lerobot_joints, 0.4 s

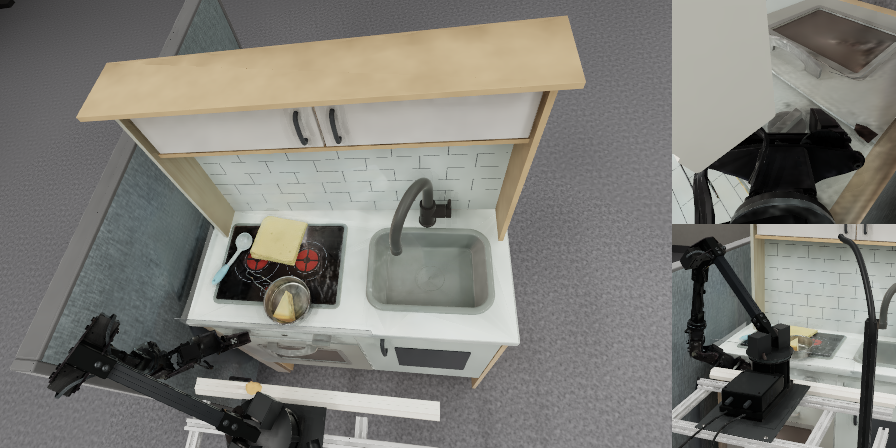R joints 72 44 34 125 -60 -73, 169 148 6, 52 -62 -59, -1 68 -73, 56. Camera 8 -250 828, 47 23 -85, 14 -97 -19
{"j1.pos": 71.6, "j2.pos": 44.5, "j3.pos": 33.8, "j4.pos": 124.9, "j5.pos": -60.3, "j6.pos": -73.0, "grip.pos": 100}

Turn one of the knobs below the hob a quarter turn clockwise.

{"j1.pos": 71.9, "j2.pos": 44.7, "j3.pos": 33.4, "j4.pos": 125.0, "j5.pos": -60.6, "j6.pos": -73.4, "grip.pos": 100}
